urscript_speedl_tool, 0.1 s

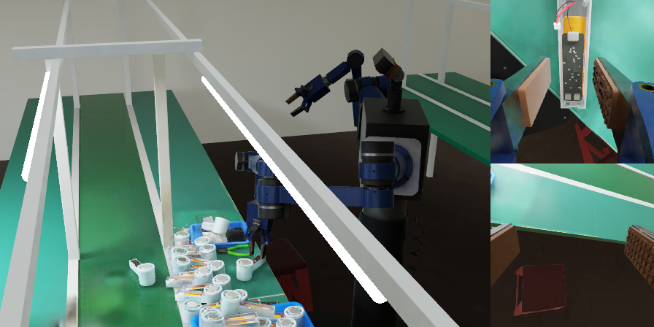R 181 696 2375, -77 63 9, -18 -35 92, 75. L 42 1050 1821, -6 99 -11, -87 0 50, 34. Base. Camera 1104, 0 37 93, 100 0 0

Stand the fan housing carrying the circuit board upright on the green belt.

speedl(in_tool([0.000, 0.000, 0.000, 0.00, 0.00, 0.00]), a=5) # right
rq_move(2) # right
speedl(in_tool([0.099, -0.015, -0.093, 0.03, 0.57, -0.04]), a=5) # left
rq_move(3) # left
set_base([0.000, 0.000, 0.00])
